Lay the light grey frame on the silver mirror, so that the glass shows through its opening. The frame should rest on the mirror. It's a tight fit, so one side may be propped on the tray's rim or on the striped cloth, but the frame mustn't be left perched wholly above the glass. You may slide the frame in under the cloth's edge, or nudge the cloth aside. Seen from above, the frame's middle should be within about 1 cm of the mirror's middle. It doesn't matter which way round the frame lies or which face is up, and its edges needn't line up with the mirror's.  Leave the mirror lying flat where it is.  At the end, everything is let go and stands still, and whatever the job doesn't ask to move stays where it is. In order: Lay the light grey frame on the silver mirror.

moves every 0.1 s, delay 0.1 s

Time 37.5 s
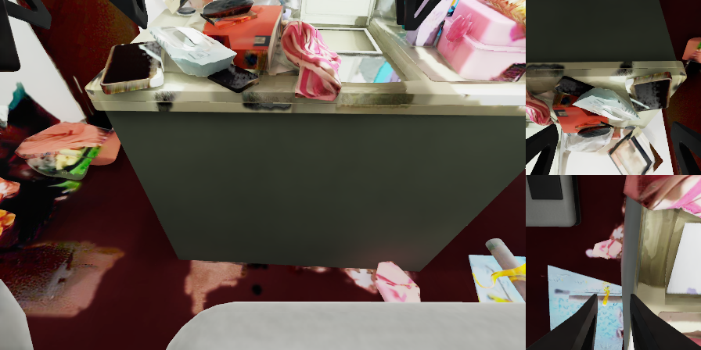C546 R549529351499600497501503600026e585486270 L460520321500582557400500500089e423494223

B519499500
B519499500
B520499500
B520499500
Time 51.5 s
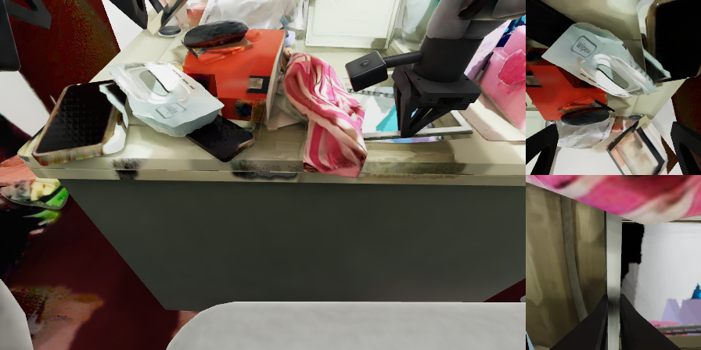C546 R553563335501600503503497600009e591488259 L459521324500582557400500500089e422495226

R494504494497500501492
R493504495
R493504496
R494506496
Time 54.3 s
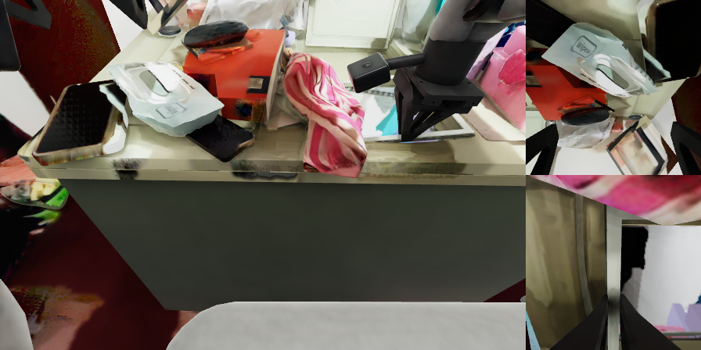C546 R552563334499600501503499600009e592489258 L459521324500582557400500500089e422495226

R502504496
R502504496
R502504496
R501504496
R501504496
R501503498
R501501500
R501501500498501500514
R500502499499500500509
R500501500499500500507
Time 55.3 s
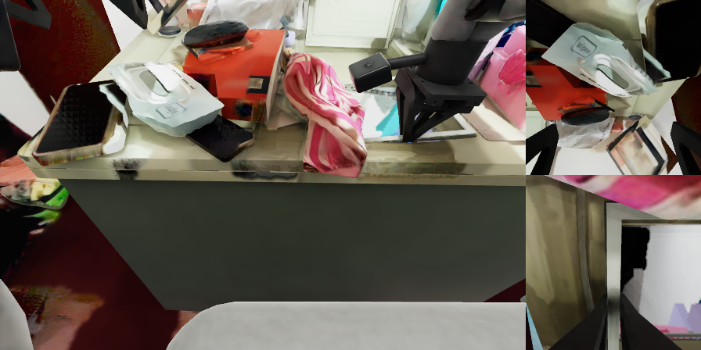C546 R553563333499600500504500600014e592489258 L459521324500582557400500500089e422495226

R499500501
R499497501
R499494501
R499487501
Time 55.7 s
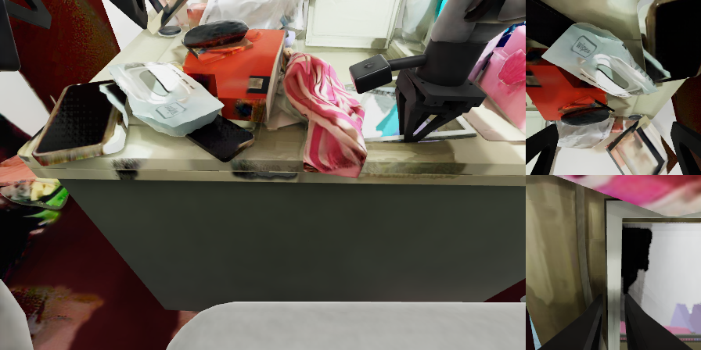C546 R553563333499600499504501600017e592489258 L459521324500582557400500500089e422495226

R499482502
R498474504503500500500
R498469507506499500500
R499468509508499500500
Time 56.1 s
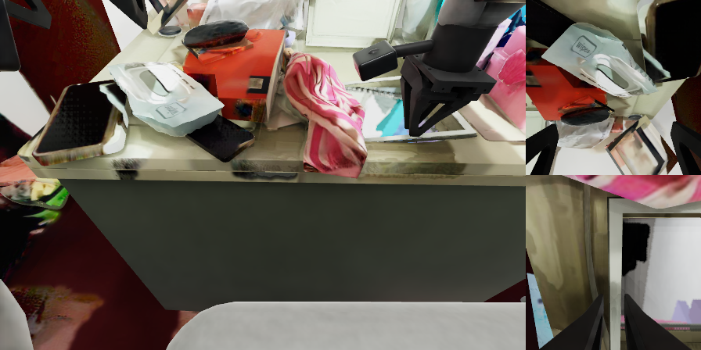C546 R553558333499600499504502600016e591488257 L459521324500582557400500500089e422495226

R500469510509500500500
R501473509508500500524
R500477508507500500524
R501484506506500500528
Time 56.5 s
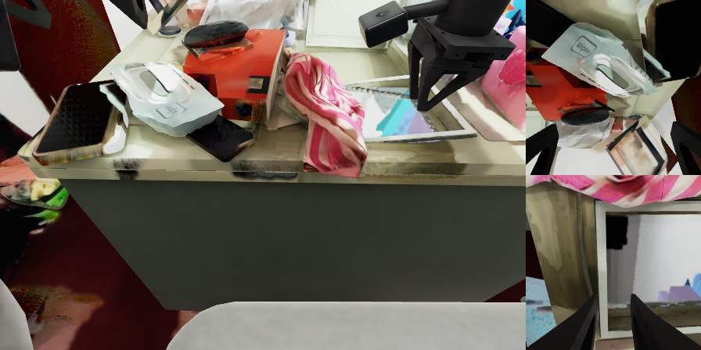C546 R553549336499600507504493600032e591486253 L459521324500582557400500500089e422495226

R500487505505500500516
R500491503503500500508
R499493503
R500495503
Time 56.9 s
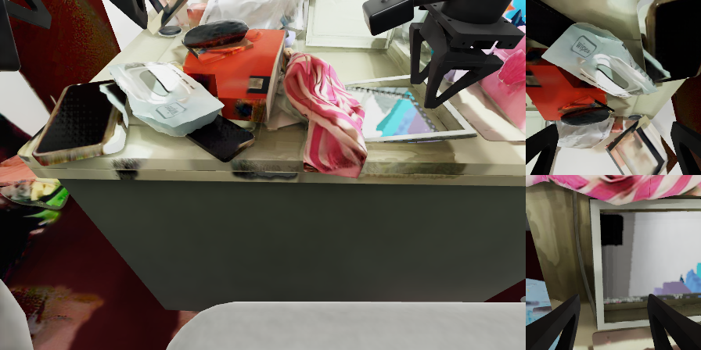C546 R553546337499599510504490599054e591486252 L459521324500582557400500500089e422495226

R500495503
R500495503
R500495502
R500497501
R501498501
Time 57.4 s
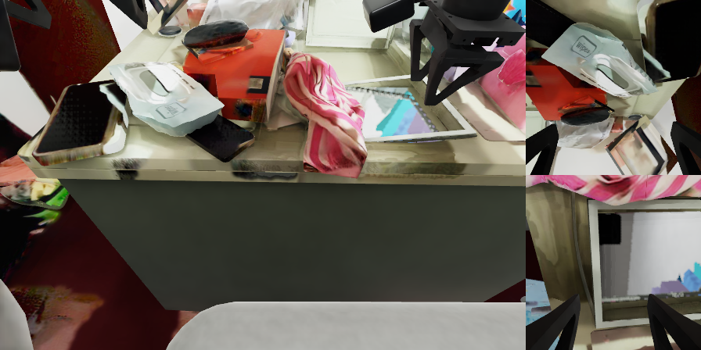C546 R553545337499599511504489599054e591486252 L459521324500582557400500500089e422495226

hold
hold
hold
hold
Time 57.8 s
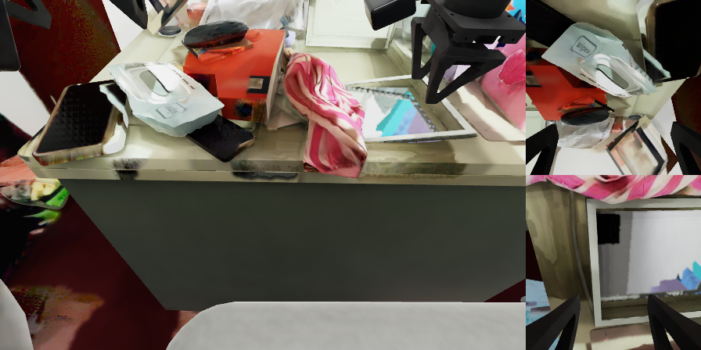C546 R553545337499599512504488599054e591486251 L459521324500582557400500500089e422495226

hold
hold
hold
hold
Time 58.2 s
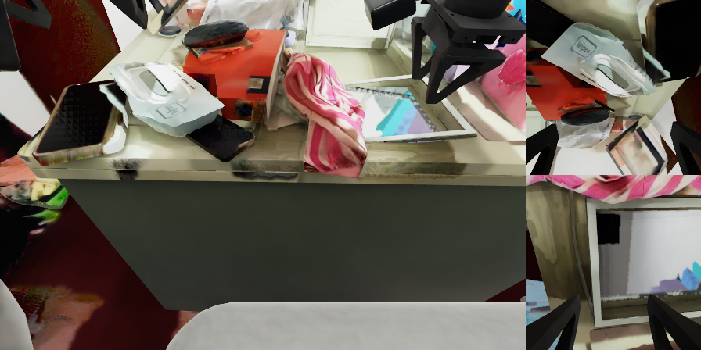C546 R553545337499599512504488599054e591486251 L459521324500582557400500500089e422495226

hold
hold
hold
hold
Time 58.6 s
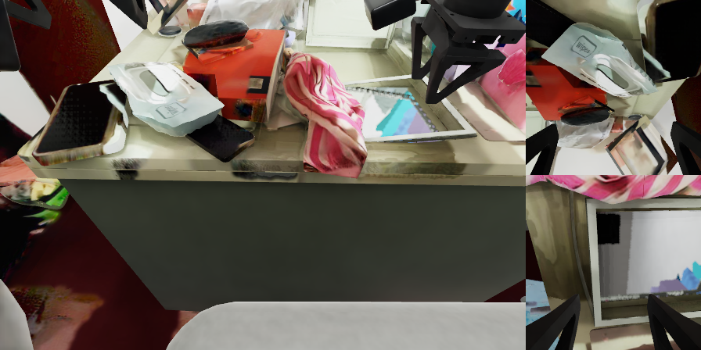C546 R553545337499599512504488599054e591486251 L459521324500582557400500500089e422495226

hold
hold
